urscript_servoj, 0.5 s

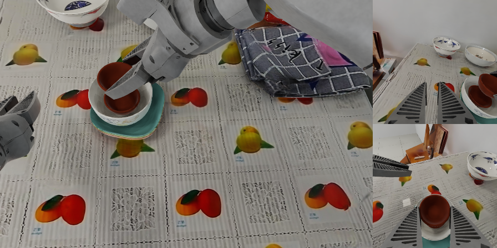R joints 5 -1 -48 -63 0 -54 51, 631 173 129, 22 58 -79, 94 -34 0, 71. L joints 60 11 -17 -129 -34 64 13, 588 344 118, 83 4 -56, 15 -98 15, 28. Camera 265 110 574, 50 -9 -86, -7 -100 7
servoj([0.0881, -0.0168, -0.8433, -1.0952, 0.0054, -0.9470, 0.8908]) # right
rq_move(105) # right
servoj([1.0422, 0.1896, -0.3007, -2.2438, -0.5919, 1.1257, 0.2267]) # left
rq_move(197) # left

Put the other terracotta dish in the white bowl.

servoj([0.0808, -0.0059, -0.8506, -1.0545, 0.0044, -0.9112, 0.8751]) # right
rq_move(124) # right
rq_move(195) # left
